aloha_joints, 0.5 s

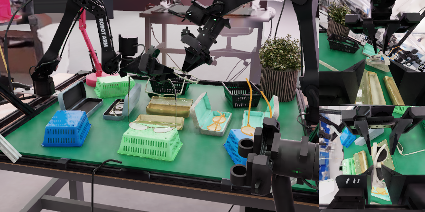R joints -19 104 81 -44 -31 5, 55 -42 144, -38 48 -79, 84 -17 -51, 18. L joints 20 119 36 80 33 -28, 66 3 124, -21 -98 -4, -85 17 50, 52. Camera -1178 -266 485, 91 23 -35, 25 -97 0
[0.353, 2.073, 0.629, 1.388, 0.572, -0.493, 0.67, -0.337, 1.821, 1.409, -0.774, -0.540, 0.093, 0.23]

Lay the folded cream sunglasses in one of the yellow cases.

[0.393, 1.814, 0.524, 1.038, 0.553, -0.326, 0.71, -0.216, 1.677, 1.324, -0.781, -0.378, 0.205, 0.00]
